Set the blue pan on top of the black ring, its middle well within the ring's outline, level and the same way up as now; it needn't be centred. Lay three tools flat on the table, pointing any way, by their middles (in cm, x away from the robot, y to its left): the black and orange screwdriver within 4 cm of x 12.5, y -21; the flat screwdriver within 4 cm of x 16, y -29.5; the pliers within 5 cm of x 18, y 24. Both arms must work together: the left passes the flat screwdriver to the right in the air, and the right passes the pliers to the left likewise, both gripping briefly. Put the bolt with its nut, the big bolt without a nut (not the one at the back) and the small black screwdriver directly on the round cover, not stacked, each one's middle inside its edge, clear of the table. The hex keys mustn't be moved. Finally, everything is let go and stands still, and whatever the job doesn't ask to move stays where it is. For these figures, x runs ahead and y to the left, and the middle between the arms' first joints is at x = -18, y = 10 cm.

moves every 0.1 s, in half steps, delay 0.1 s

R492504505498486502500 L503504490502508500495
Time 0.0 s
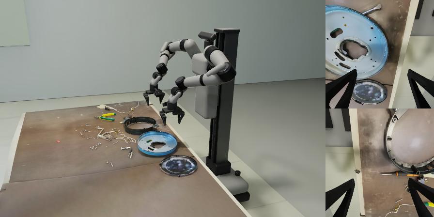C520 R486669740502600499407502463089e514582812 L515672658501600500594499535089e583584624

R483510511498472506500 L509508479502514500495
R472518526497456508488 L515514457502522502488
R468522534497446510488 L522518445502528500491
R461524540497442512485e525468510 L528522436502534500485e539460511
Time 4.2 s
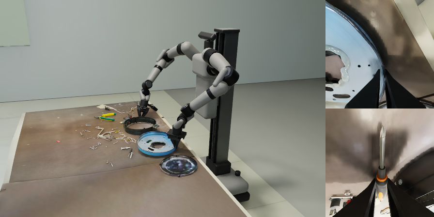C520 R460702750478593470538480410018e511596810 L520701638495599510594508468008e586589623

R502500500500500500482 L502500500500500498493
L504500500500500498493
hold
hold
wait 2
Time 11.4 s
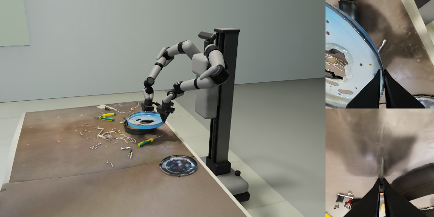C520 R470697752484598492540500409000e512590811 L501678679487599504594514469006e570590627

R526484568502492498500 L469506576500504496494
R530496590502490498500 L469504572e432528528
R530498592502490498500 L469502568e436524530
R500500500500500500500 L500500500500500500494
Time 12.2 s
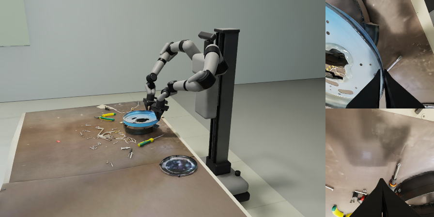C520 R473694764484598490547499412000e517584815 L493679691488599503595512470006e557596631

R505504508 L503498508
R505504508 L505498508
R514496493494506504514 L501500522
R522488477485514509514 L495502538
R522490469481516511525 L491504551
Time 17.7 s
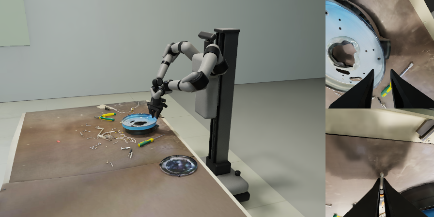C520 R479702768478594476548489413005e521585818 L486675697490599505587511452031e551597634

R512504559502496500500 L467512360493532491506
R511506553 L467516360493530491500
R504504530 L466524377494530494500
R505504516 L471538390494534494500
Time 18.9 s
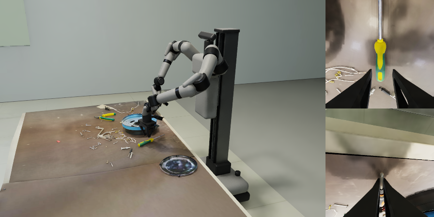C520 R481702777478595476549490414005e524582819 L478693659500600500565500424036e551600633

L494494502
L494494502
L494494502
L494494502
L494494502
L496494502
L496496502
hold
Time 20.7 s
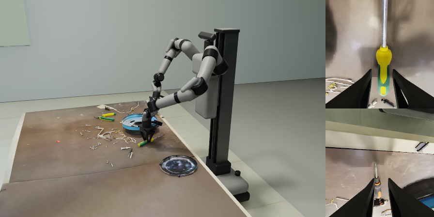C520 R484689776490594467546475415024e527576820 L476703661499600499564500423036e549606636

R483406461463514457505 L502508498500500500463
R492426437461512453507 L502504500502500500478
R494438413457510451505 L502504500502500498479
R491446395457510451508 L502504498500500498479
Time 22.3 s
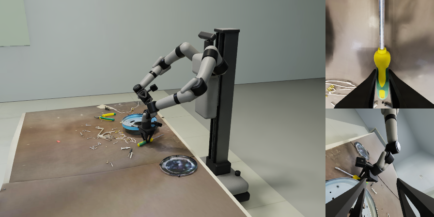C520 R476652714533500406447418481051e505608801 L476703660499600500564500423021e548607636

R504496502
R504496500
R504496500
hold
hold
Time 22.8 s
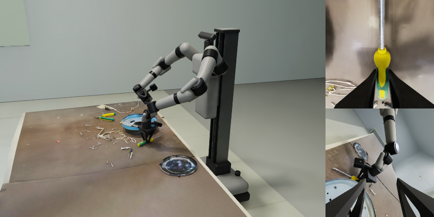C520 R477652714534500406446418481051e505609802 L476703660499600500564500423021e548607636

hold
L500486500
L500472500
L498442500506498502490
L490412499512498507490
L486380495533494512490
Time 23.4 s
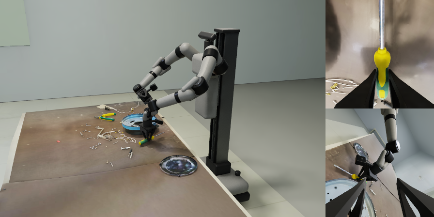C520 R477652714534500406446418481051e505609802 L478696662500600505564504423021e552603634

L486360495553490516490
L490358495561488518490
L496368506561490516490
L502384532563490516490
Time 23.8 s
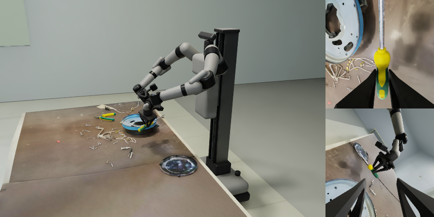C520 R477652714534500406446418481051e505609802 L478670663490589544567539436021e560595628

L503398544563488516490
L514420567563490516490
L517434583565490516490
L523448606565492516490
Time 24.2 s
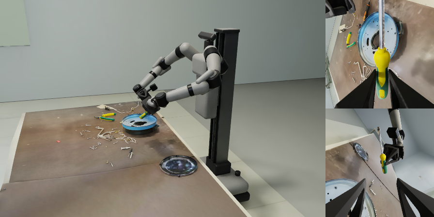C520 R477652714534500406446418481051e505609802 L480654675477560577564569466021e566596625

L526462618565492514490
L528472626563492514490
L530482624561490514490
L523484602549492511490
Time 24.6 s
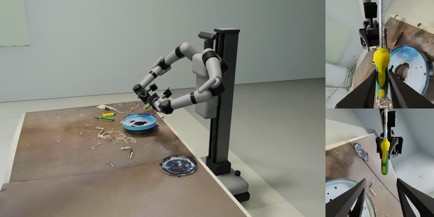C520 R477652714534500406446418481051e505609802 L485648699467518593557582504021e570606626

L519484581540496509490
L503486540520498505490
L497486516506498504490
L494486502
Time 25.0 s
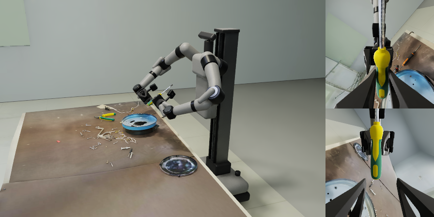C520 R477652714534500406446418481051e505609802 L489648709466501594555581520021e571616628

L494488500
L494490500
L494490500
L494490500
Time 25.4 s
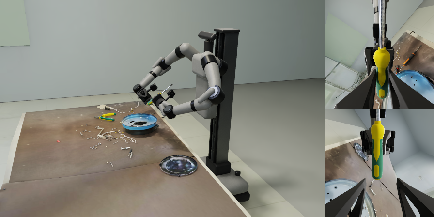C520 R477652714534500406446418481051e505609802 L488647709465500594554582520021e571616628

L496494498
hold
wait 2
R507500478500500500495
R517502459500500500495
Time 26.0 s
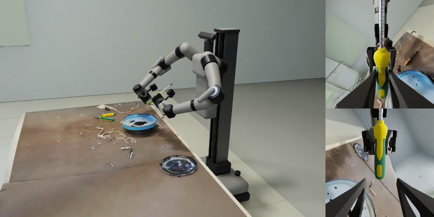C520 R477652714534499406446418481050e505609801 L488646709465500594554582519021e570615628

R519504453
R513500457
R510500465e504520498
R506500470e504520500
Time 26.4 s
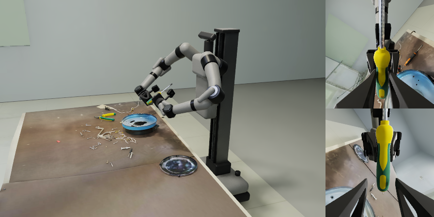C520 R481652706535500406446418479046e505610801 L488646709465500594554582519021e570615628

R499500484500502500460
R498506494502502500460
R496502496500502500467
R496502496500502500477
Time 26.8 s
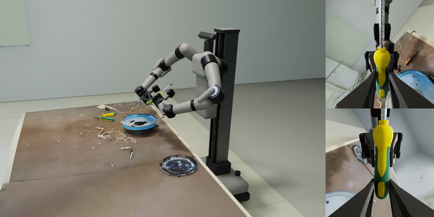C520 R481652705535500406446418480023e505612801 L488646709465500594554582519021e570615627

R496502496500502500477
R496502496500502500477
R496502496
R498502498
hold
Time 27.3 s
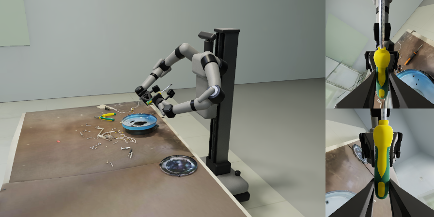C520 R481652704535500406446418480023e505612801 L488646709465501594554582519021e571615627

hold
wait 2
L502502502500502500525
L502502502500502500525
L500502502500500500522
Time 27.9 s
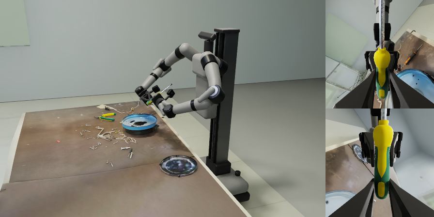C520 R481652704534501406446418480023e505612801 L488646709465501594553582519041e571615627

L500502500500500500505
hold
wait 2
R490500523502498504490 L510502477
R483500545504496504490 L517502453
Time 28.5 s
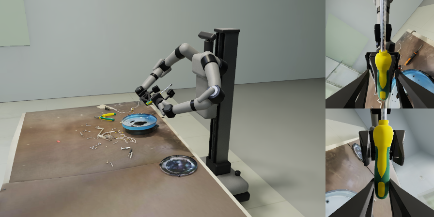C520 R481652705535500406446418480023e505611801 L488645709466500594553582520045e572614627

R469506570519488521490 L517508423501484484500
R460510586532480536490 L514514411504468470500
R448504589537476545490 L508516416505458462500
R450504585537476545490 L493520425505452460500
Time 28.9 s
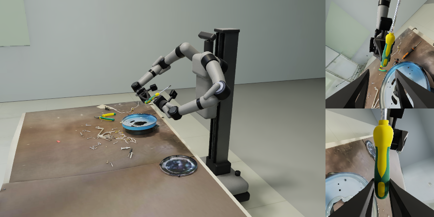C520 R475655720543524413466415460023e504606802 L491648694451504587561573531045e579607624

R456512585539474545490 L474528432507452458500
R454512585539474543490 L462534437507452458500
R452512587539474543490 L452540443507452458495
R454512585537474543490 L449540451509454458495
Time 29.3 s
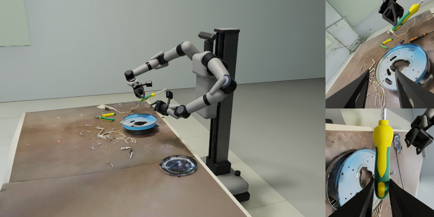C520 R466659738545561435502426432023e502599801 L484655681428519566565551556044e583600623

R455506579535474540490 L445544448509454458500
R455502577535474542490 L445542452509454458500
R453504579535474544490 L445538458509454460500
R459512581535474540490 L445538458509456460500
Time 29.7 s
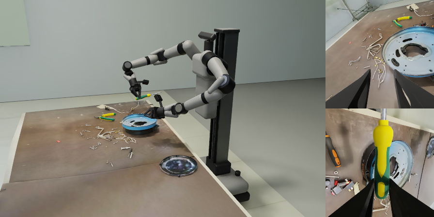C520 R456660753530587461536452420023e502595803 L473665670418540541554529579040e580601623

R471530576538474537490 L441538456509456460500
R475538569538476539490 L441544450507454460500
R472540560535476540490 L443546450507454460495e443546518
R470546562539476541490 L445544456509454458495e434552526
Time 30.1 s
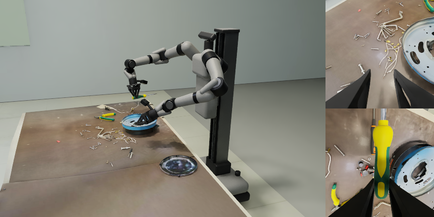C520 R450666767509599489559486420023e505595807 L462673659423561517531513594039e570606626

R476578557523486522490e506500500 L447548458511452459500
R480610553508496507490e493518486 L452554465511454459500
R485620541 L454554469509456458500
R487610509 L450544465505454460500e343382604
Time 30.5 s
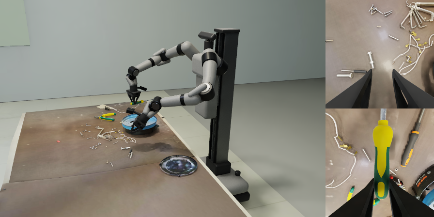C520 R445686779499600502563502423023e506597806 L455687652443582502502499600035e553609635

R501590490 L445524452498458470500e371426606
R505570492e484518467 L433502449497464482500e401476596
R502544498e484496469 L463512490503486490500
R492518493 L493532518504500494500
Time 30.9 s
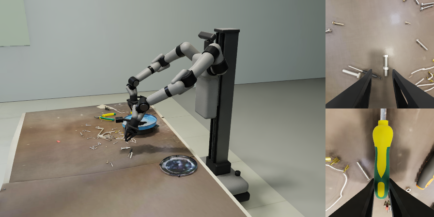C520 R447702779501600502564500423023e504604802 L446691643458590490479501598035e534600649

R485502489 L498530504
R496502496 L497526490
Re493488487 L499516492
Re493488487 L502508504e493496512
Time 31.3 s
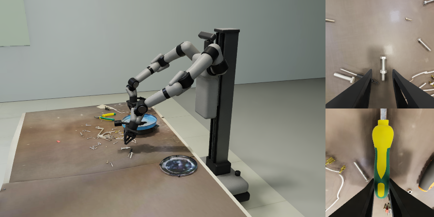C520 R445702778500600500564500423023e502603800 L446696642459591490479502598035e531602653

L500502506e495492510
R496498496
L494496500
hold
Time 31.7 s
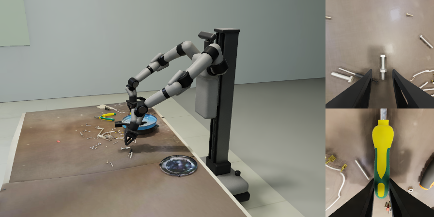C520 R444701778499600500564501423023e502602799 L446697643459591491480501598035e531602654

hold
hold
hold
hold
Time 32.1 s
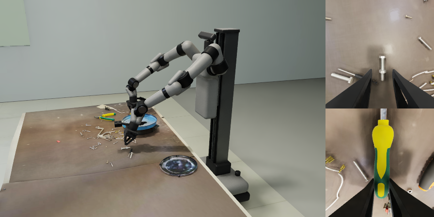C520 R445702777500600500564500423023e502602799 L446697643459591491480501598035e530602655

hold
R500500500500500500514 L504514502502500500489
R500502500500500500512 L508530505502500500489
R500476500500500500511 L510538505500500498494
R500452500e500454500 L508536505
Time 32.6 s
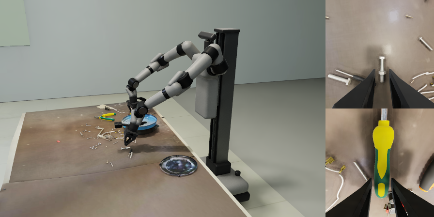C520 R445701777500600499564500423033e502599799 L447701644459591491479500598024e530603656

R496414502e506428506 L502524504
R485388509 L498518504
R482394507 L500514502e491502519
R494422506 L502512502e493500520
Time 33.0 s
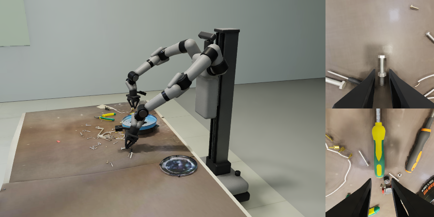C520 R443683776498600499565501424033e503590800 L447705644459591491480501598024e529606658

R506466506 L500506504500500500475
R507490509 L498502504500500500475
R506498504 L500502500500500500486
R506500504 L502502500500500500487
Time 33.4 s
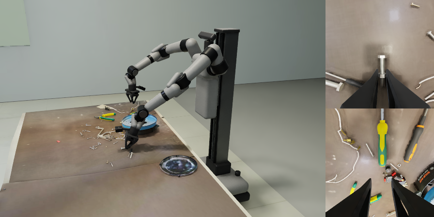C520 R443679777497600500565501424033e504586802 L446705644459591491480500598014e528606660

R506500504 L502502498500500500487
R506500504
R504498502
hold
hold
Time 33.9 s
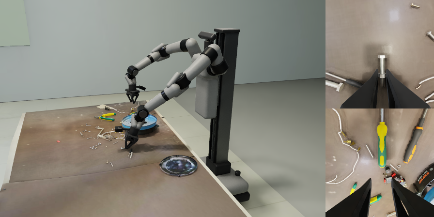C520 R444679777498600500565501424033e504586802 L446705644459591491480500598014e528605660

hold
L496488498
L488474495
L476446492500504500490
L465426490500506500490
L494422470500518502490
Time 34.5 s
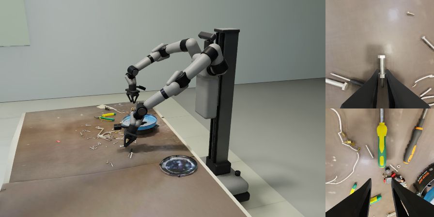C520 R444679777498600500565501424033e504586802 L443697643459591493481500598014e529601658

L531432458498530502490
L591462432500532500490
L622480408498530500490
L638488411498530500490
